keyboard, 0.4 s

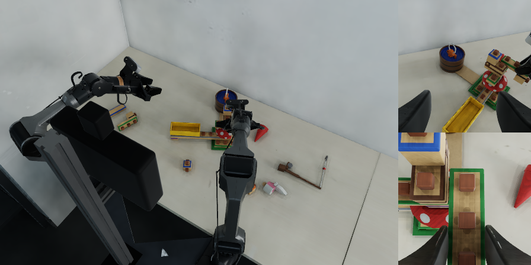R 141 1025 810, 2 87 49, 100 1 -6, 31. L -169 826 845, 73 50 47, 57 -7 -82, 57. Camera 1176, -1 79 61, 100 1 0

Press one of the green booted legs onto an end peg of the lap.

R> a3 f3 w1 x31 L> f2
